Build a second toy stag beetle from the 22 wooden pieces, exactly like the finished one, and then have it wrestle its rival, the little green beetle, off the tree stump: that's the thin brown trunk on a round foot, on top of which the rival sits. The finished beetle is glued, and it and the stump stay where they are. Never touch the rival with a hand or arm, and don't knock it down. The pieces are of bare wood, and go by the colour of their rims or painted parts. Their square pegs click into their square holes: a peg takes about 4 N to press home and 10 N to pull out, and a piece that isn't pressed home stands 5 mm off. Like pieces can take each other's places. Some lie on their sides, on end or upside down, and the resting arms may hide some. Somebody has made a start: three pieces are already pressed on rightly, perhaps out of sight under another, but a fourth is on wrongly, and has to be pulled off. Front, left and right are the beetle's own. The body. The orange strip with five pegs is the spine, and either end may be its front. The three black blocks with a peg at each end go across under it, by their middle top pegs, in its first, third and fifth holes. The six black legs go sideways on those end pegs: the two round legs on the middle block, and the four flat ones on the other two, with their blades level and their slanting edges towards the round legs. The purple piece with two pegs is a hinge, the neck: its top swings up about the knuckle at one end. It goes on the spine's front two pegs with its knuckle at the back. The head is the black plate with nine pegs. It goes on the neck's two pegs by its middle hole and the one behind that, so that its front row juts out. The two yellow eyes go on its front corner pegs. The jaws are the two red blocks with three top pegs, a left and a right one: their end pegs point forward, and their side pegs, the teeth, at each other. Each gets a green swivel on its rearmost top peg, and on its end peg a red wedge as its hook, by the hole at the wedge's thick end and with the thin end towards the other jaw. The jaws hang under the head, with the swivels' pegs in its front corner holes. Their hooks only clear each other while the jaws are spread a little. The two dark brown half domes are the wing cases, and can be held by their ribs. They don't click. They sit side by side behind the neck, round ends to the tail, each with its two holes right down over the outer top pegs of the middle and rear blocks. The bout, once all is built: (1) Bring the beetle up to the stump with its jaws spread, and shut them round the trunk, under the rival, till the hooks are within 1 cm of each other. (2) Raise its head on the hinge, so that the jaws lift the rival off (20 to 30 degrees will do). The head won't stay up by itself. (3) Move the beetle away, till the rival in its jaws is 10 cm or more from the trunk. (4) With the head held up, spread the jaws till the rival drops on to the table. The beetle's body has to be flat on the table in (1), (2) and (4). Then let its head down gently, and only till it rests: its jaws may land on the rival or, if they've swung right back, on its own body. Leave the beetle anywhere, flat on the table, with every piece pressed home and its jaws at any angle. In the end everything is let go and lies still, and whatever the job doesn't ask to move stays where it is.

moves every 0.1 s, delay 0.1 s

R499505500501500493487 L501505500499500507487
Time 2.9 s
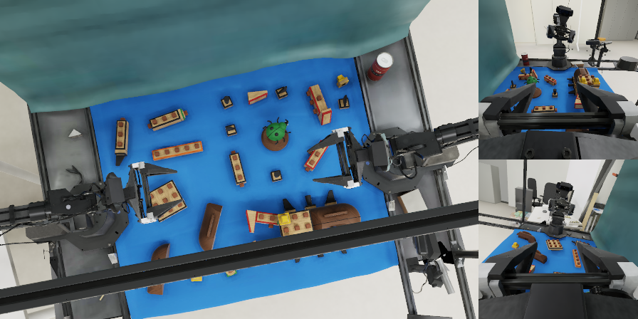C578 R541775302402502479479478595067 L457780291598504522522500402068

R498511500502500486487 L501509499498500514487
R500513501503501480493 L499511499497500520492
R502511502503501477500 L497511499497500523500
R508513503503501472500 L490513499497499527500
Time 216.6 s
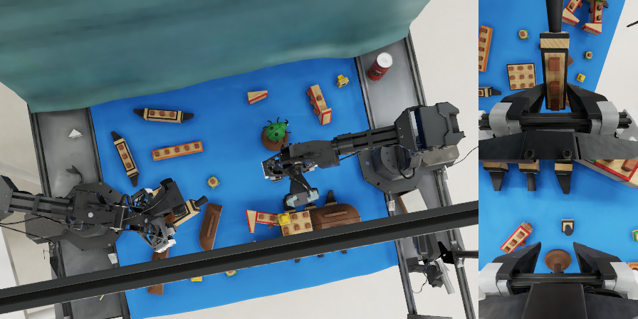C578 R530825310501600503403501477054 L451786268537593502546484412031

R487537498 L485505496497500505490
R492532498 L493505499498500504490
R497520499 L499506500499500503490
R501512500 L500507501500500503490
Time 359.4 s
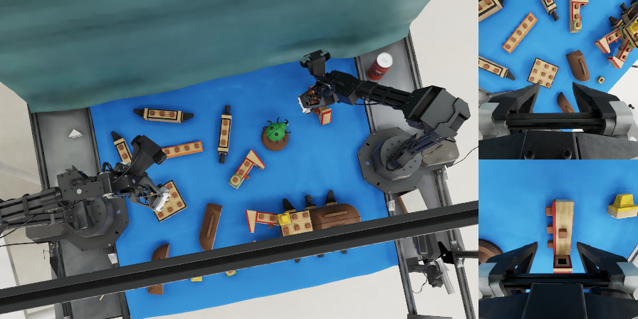C578 R559841364501600500594499533066 L443785290533594512579480442054

R505499493 L503507500499500503500
R504500496 L504506500
R502503497 L504506501
R502505497499501500500 L504506501
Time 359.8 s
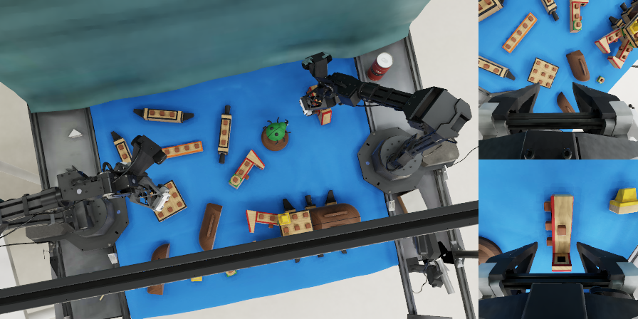C578 R560841362500600499595501532066 L443785290533594512579480442054

R503506498 L504506501
R503508498 L504506500
R503509498 L504506501
R503506497 L504505501
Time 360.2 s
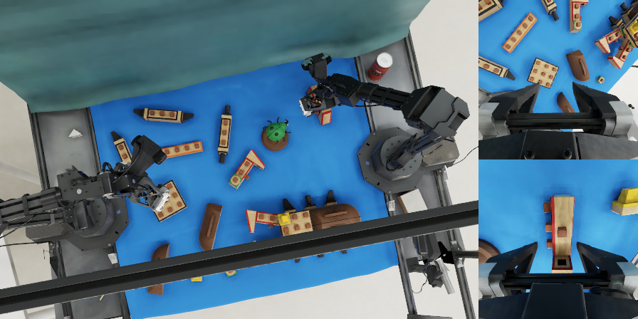C578 R559843362499600499595501532066 L443785290533594512579480442054

R503507497 L504507501500501503500
R503508497 L503506501
R502506498 L504506501
R503507497 L504506501
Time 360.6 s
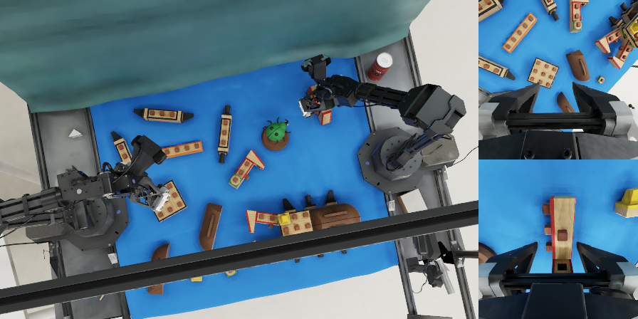C578 R559846362499600499595501532066 L443785290533594512579480442054

R503507498 L504506500
R503507497 L504506500
R502505497 L504507500
R503505497 L504506500
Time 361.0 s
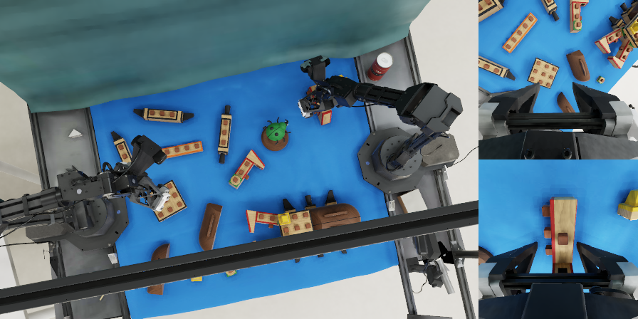C578 R559848363499600499595501532066 L443785290533594512579480442054

R503504497 L504506501
R503501497 L504506501
R503501497 L504506501
R503501497 L504506501
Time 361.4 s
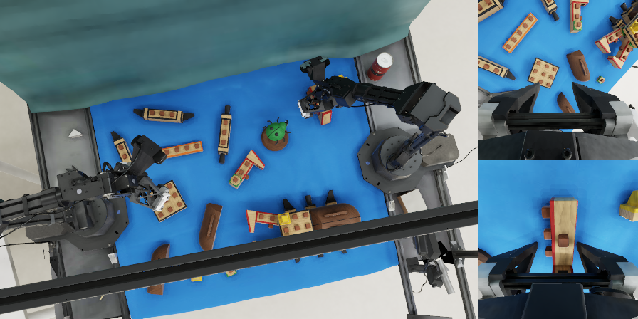C578 R559849363499600499595501532066 L443785290533594512579480442054

R503500497 L504506500
R503500498 L504506500
R503500497 L504506500
R502499497 L504506501
R502500497 L504506501
R503500497 L504507500499500503500
R503499498 L504505500
R503501497 L505505500
R503501497 L504505500
R503500497 L504506501
R503500497 L504506500
R502499498 L504506500
R503500497 L504506500
R504501497 L504506500
R503500497 L504506501
R503500497 L504506501
R502500498 L503504500
R503500497 L503504500
R503500497 L504503500
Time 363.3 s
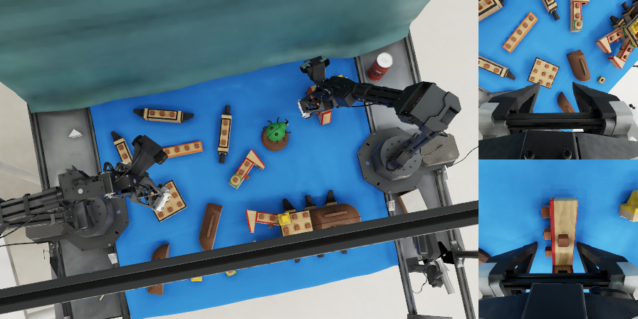C578 R559849363499600499595501532066 L443785290532594512579480442054

R504501496 L504503500
R503499497 L503504500
R503500497500500500460 L503503501
R503500497500500500460 L503503501
R503500498500500500460 L503503500
R503500497500500499460 L503503500
